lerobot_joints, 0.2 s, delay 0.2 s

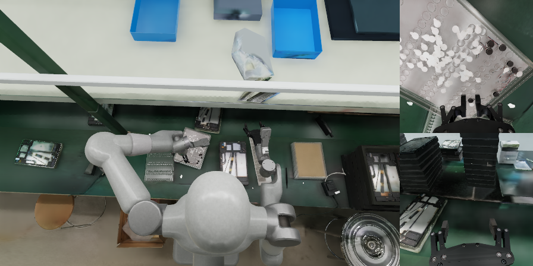R joints -22 8 2 -121 7 25 7, 459 -217 198, 95 15 -29, 16 -99 1, 71. L joints -91 35 129 -107 -93 51 12, 310 152 52, 0 0 -100, -91 -42 0, 16. Camera 61 46 1282, 30 2 -95, 4 -100 -1
{"right_j1.pos": -22.3, "right_j2.pos": 8.3, "right_j3.pos": 2.5, "right_j4.pos": -121.2, "right_j5.pos": 6.7, "right_j6.pos": 25.5, "right_j7.pos": 7.4, "right_grip.pos": 100, "left_j1.pos": -91.2, "left_j2.pos": 34.9, "left_j3.pos": 129.3, "left_j4.pos": -106.9, "left_j5.pos": -92.8, "left_j6.pos": 51.4, "left_j7.pos": 11.8, "left_grip.pos": 22}

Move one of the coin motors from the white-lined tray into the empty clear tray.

{"right_j1.pos": -22.3, "right_j2.pos": 8.3, "right_j3.pos": 2.5, "right_j4.pos": -121.2, "right_j5.pos": 6.7, "right_j6.pos": 25.5, "right_j7.pos": 7.4, "right_grip.pos": 100, "left_j1.pos": -90.9, "left_j2.pos": 35.0, "left_j3.pos": 129.5, "left_j4.pos": -106.9, "left_j5.pos": -92.5, "left_j6.pos": 51.1, "left_j7.pos": 11.9, "left_grip.pos": 6}
